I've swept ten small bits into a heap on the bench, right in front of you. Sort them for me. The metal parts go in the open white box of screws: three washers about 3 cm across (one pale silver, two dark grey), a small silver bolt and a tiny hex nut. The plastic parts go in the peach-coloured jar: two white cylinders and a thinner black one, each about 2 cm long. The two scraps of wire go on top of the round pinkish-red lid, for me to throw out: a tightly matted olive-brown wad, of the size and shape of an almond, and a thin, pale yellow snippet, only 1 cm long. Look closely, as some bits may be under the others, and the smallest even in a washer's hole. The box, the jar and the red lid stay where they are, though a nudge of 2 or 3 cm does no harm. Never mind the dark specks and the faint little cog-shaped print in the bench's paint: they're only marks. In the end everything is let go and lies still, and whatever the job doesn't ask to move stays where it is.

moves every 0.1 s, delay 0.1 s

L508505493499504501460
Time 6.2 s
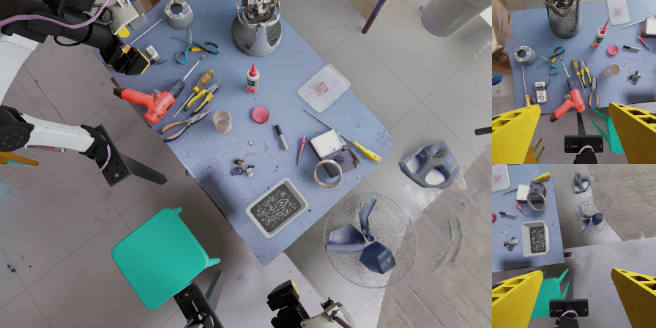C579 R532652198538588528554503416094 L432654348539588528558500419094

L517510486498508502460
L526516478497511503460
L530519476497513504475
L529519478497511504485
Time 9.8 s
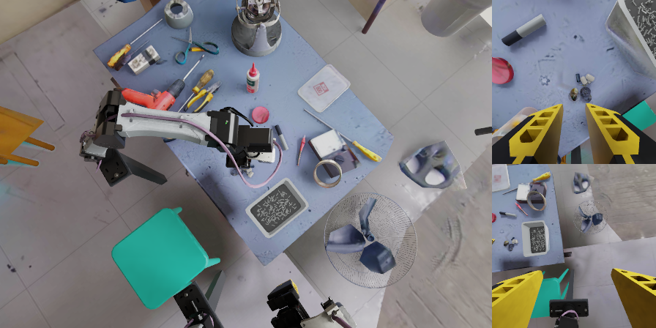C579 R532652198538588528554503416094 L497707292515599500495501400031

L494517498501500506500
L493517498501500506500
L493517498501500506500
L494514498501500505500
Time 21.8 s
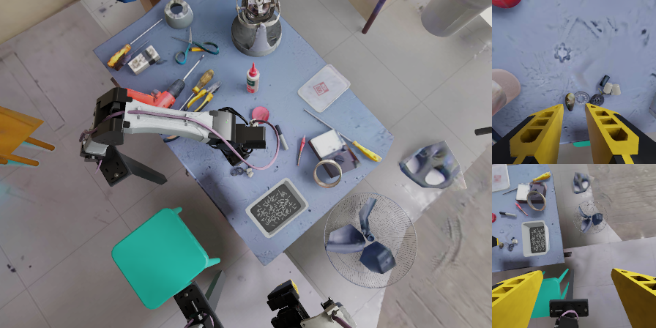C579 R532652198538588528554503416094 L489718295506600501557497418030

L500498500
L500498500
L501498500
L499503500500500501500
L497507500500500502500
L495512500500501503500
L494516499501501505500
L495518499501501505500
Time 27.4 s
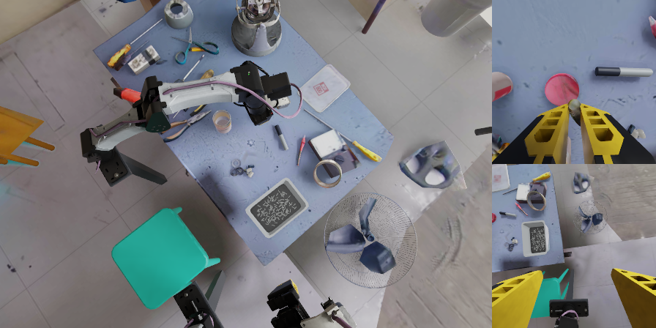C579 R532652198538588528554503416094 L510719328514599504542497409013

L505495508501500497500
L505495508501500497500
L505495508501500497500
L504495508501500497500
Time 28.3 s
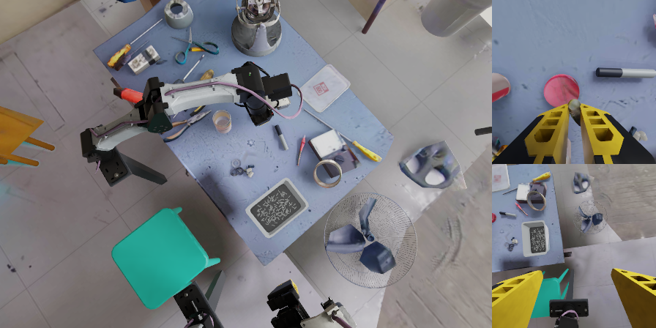C579 R532652198538588528554503416094 L510719328514599504542497409013

L504494508501500497500
L504494508501500497500
L504494508501500497500
L504494508501500497500
L504494507501500497500
L503496504
L503497501
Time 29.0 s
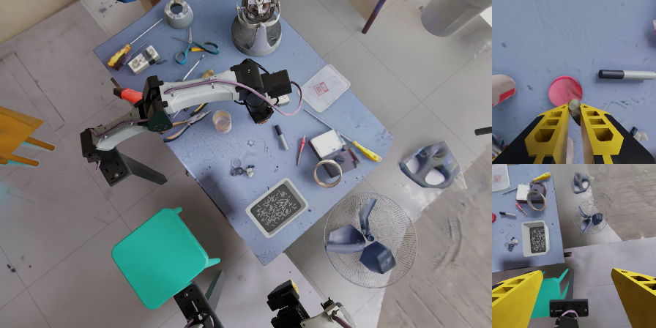C579 R532652198538588528554503416094 L510718330515599504543497410013

L503498499
L503498499
L503498499
L502498499
L502498499
L502498499
L502498499
L502503501
L501508502500500501500
L501512503
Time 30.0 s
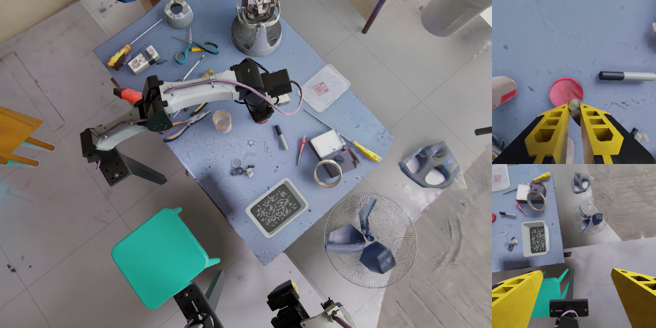C579 R532652198538588528554503416094 L511718330516599505543497410013

L501514504
L500514504500499502500
L500513504
L501513502
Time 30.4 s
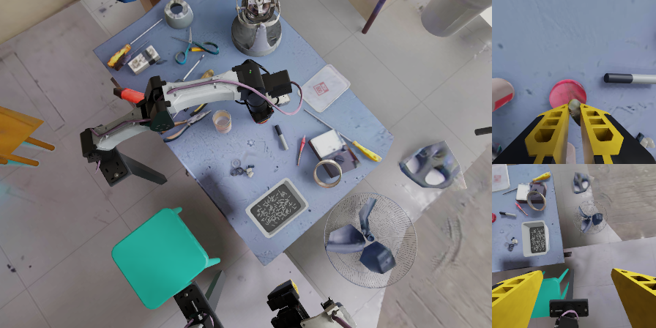C579 R532652198538588528554503416094 L511722331514599504543498410013

L500510501500500501500
L501508501
L500509501
L501507501500500501514
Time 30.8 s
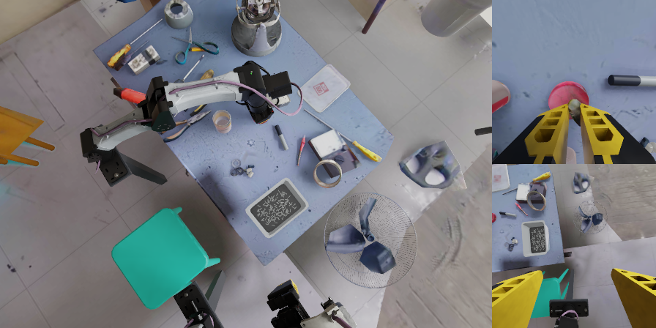C579 R532652198538588528554503416094 L511724331513599504543498410013

L501504501500500500510
L501503501500500500505
hold
hold
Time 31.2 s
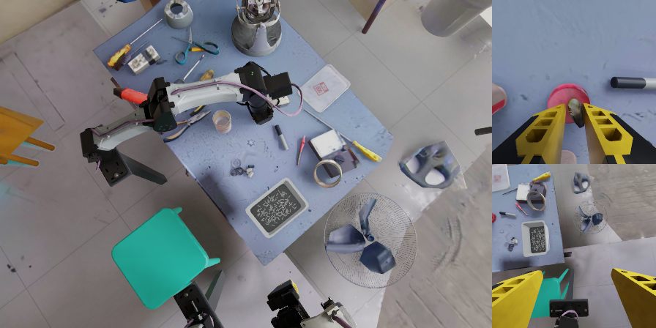C579 R532652198538588528554503416094 L511725331513599504543498410023

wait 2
L499490500500500499500
L499478500501500497500
L499465496500493495500
L499452493499486493500
L499446481498480491500
L499445469497477491500
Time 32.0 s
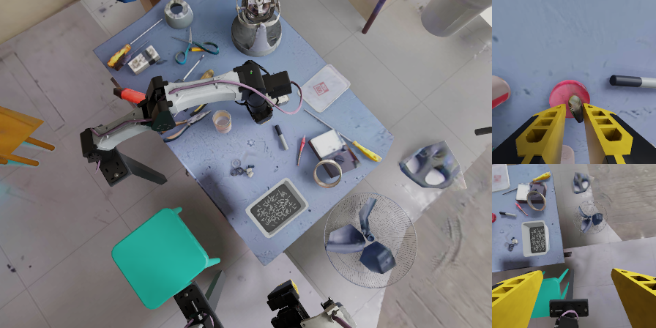C579 R532652198538588528554503416094 L510720331514599504552496414023

L500455469497480493500
L505466461497481494500
L502479457497481497500
L499482459497481498500
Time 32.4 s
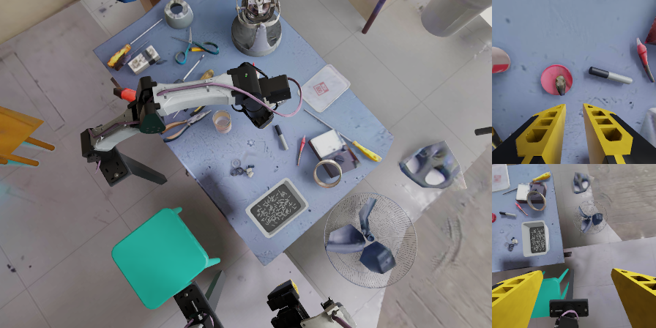C579 R532652198538588528554503416094 L511713320516599503566492425023

L497482457497480498513
L497479456497479497513
L498477459497479496507
L499477458497479496500
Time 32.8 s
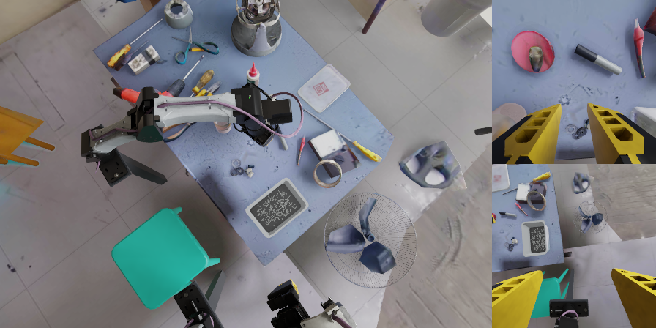C579 R532652198538588528554503416094 L509714305512599502577491437036

L498479457497478496500
L497481461498479496500
L495486466499483498500
L495489474500487499500
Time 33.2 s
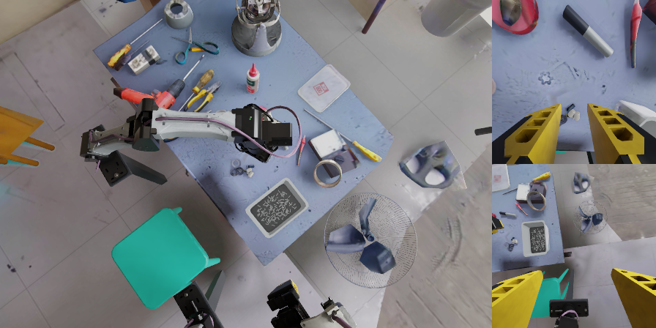C579 R532652198538588528554503416094 L509714292511599501587490451036

L495492481500490499500
L494494485501492500500
L495494490501494500500
L496495493501496500500
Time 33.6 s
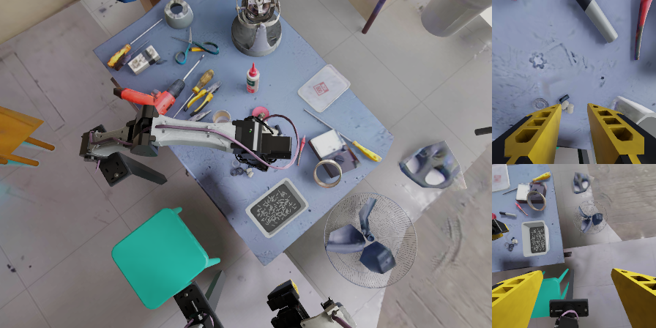C579 R532652198538588528554503416094 L508715287510599501590491458036

L495497496502498500500
L495500497502499501500
L494502497502499502500
L495500496
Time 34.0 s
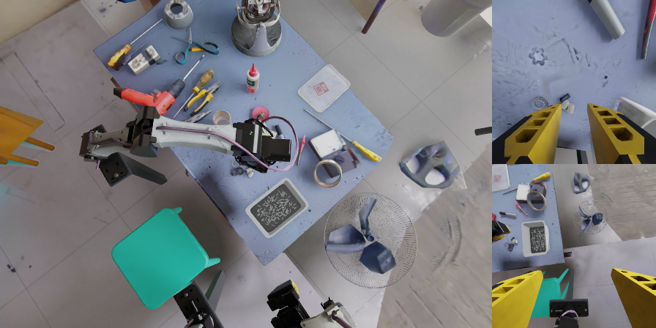C579 R532652198538588528554503416094 L507717287509600501591492459036

L495503496502500502500
L495503496
L496499496
L496499496
